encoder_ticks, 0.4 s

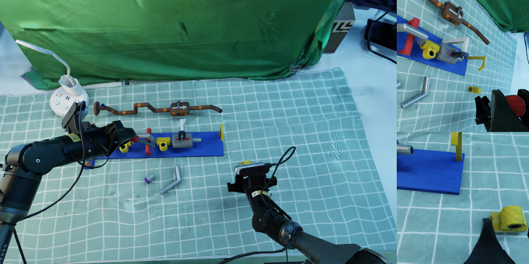R joints 35 83 -20 53 -29 -33, 309 -198 70, 78 7 -62, 10 -99 1, 39. L joints -14 75 -77 -35 54 -27, 334 126 296, 49 -59 -65, 20 -65 74, 18. Camera 48 -27 902, 43 -3 -90, -3 -100 2
2452,2998,1816,2650,1717,1678,39,1889,2904,1174,1654,2668,1743,18

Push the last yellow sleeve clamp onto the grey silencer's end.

2415,2989,1841,2571,1731,1739,40,1889,2904,1174,1654,2668,1743,2
